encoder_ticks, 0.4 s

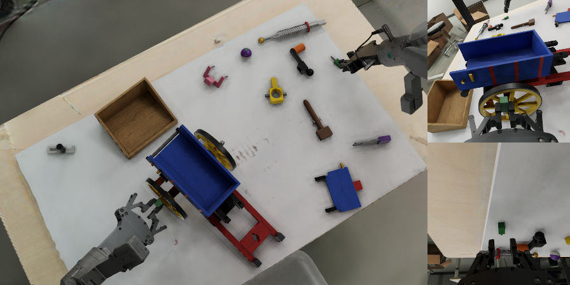R joints 83 68 -127 -71 -86 -19 -9, 480 -472 48, 48 10 -87, -20 98 0, 23. L joints -29 53 67 -88 -23 -23 -24, 399 78 103, 34 -87 -34, -91 -21 -36, 10. Camera 189 64 1038, 27 -16 -95, -51 -86 0
2990,2818,607,1236,1066,1831,1941,23,1721,2655,2812,1050,1787,1791,1775,10

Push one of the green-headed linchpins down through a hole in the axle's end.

2990,2818,607,1236,1066,1831,1941,24,1741,2626,2813,1105,1726,1735,1745,0
